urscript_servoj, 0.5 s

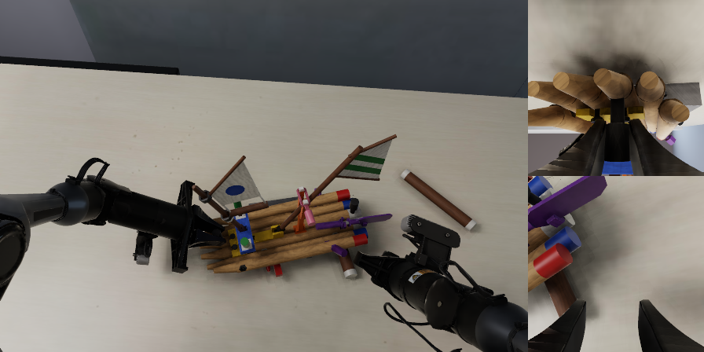R joints 25 85 -21 31 -2 4, 268 -215 62, 55 12 -83, -23 -93 -29, 36. L joints -13 107 -47 -80 55 -42, 301 89 57, 10 -79 -60, 99 13 1, 16. Camera -8 -31 734, 55 6 -83, 10 -99 0
servoj([0.4343, 1.4886, -0.3586, 0.5493, -0.0285, 0.0781]) # right
rq_move(162) # right
servoj([-0.2236, 1.8597, -0.8240, -1.4049, 0.9685, -0.7342]) # left
rq_move(214) # left

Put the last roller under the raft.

servoj([0.1181, 1.5939, -0.6013, 0.4021, 0.2833, 0.7123]) # right
rq_move(148) # right
rq_move(255) # left
